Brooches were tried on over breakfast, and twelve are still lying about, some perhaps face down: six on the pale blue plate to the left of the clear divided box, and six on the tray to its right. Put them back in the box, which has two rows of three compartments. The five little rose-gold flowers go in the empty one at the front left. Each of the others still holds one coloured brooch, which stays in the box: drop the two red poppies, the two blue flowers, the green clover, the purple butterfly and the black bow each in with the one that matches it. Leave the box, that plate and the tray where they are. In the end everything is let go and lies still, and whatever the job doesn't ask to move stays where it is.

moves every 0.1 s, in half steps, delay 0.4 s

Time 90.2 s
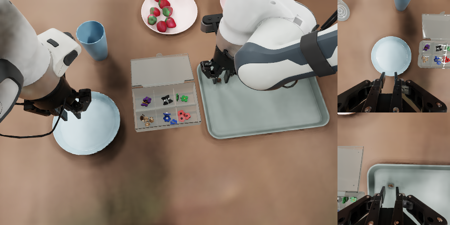C569 R539684348499600498599502514030e614545290 L446651308500600500599500515027e400517220

R498512514
R498510511
R498506506
hold
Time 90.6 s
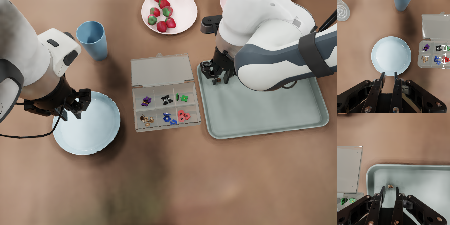C569 R539685348499600498599502513030e613546291 L446651308500600500599500515027e400517220

hold
R503496500
R503496500
R503496500
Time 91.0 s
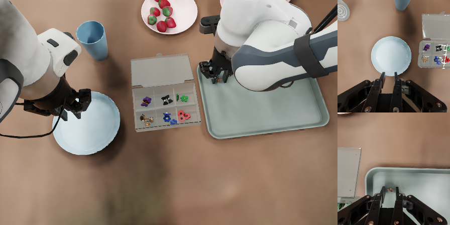C569 R538687350499600499599501515030e612547291 L446651308500600500599500515027e400517220

R504496498
R503496497
R503496497
R503496497
R503496497
R503496497500502500470
R503496497500502500470
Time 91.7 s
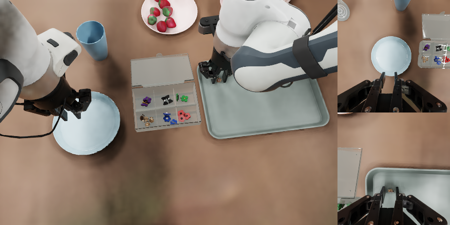C569 R538687350500600500599500515030e612547291 L446651308500600500599500515027e400517220

R503496497500500500472
R503496497500500500485
R504494495500500500485
R505492494500500500485
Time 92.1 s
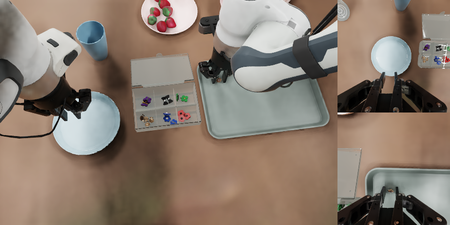C569 R538687350500600500599500514021e612547291 L446651308500600500599500515027e400517220

R507474492
R508456491
R498438487
R489424480
R459432462
